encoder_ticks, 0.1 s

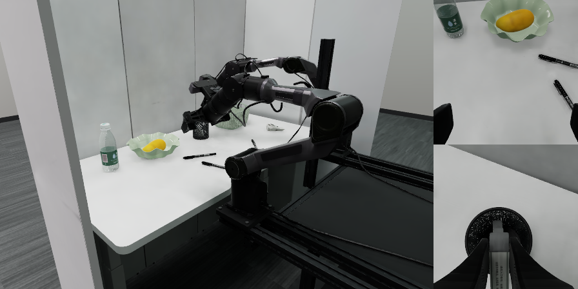R joints 22 126 -112 -1 41 -2, 542 -77 166, 57 26 -78, 41 -91 0, 15. L joints -1 28 -26 -7 39 11, 197 282 224, 77 -9 -63, -12 -99 0, 99. Camera -427 862 490, 64 -68 -36, -73 -69 0
2302,3487,779,2038,2511,2022,15,2035,2371,1758,1974,2496,2178,99

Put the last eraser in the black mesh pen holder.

2304,3478,801,2038,2440,2025,0,2035,2371,1758,1974,2496,2178,99
